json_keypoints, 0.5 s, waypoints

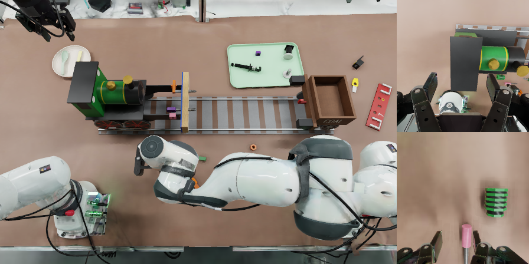R 124 167 45, 5 2 -100, 100 -3 4, 45. L 444 457 456, -1 1 -100, 3 -100 -1, 70. Camera -92 21 1039, 35 1 -94, 0 -100 -1
{"right": {"points": [118.4, 164.9, 164.8, 91.6, 168.4, 43.5, 156.2, 166.4, 46.4]}, "left": {"points": [444.9, 456.0, 576.4, 445.8, 412.4, 456.0, 442.8, 502.1, 456.9]}}

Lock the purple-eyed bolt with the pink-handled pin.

{"right": {"points": [129.3, 158.4, 162.9, 99.5, 160.1, 42.3, 163.7, 157.6, 43.6]}, "left": {"points": [445.0, 456.2, 576.3, 445.8, 412.5, 455.9, 442.8, 502.2, 456.7]}}
